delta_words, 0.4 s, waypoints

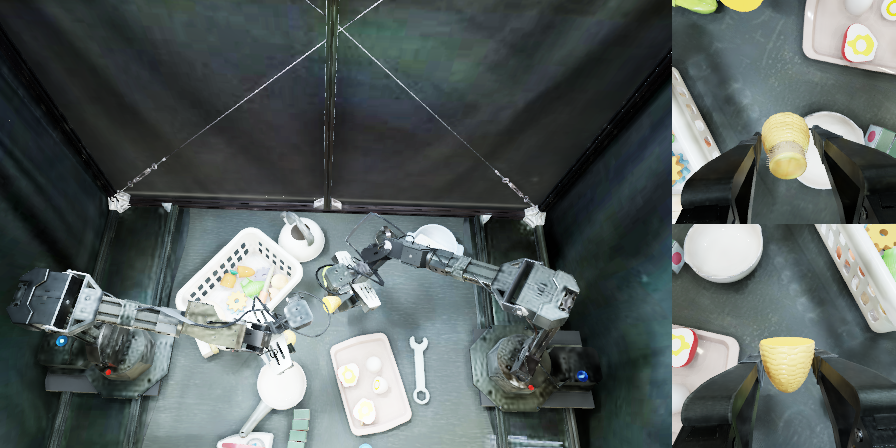R 23 1124 347, -59 72 -36, -49 3 87, 32. L -80 1098 257, 38 91 18, 47 -2 -88, 37. Camera 1249, 3 90 44, 100 -3 0

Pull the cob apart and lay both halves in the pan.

R right 5 down 12 near 15 tipaway 5 tipright 7 close 23 L left 18 down 39 near 42 tipnear 1 tipleft 1 close 27
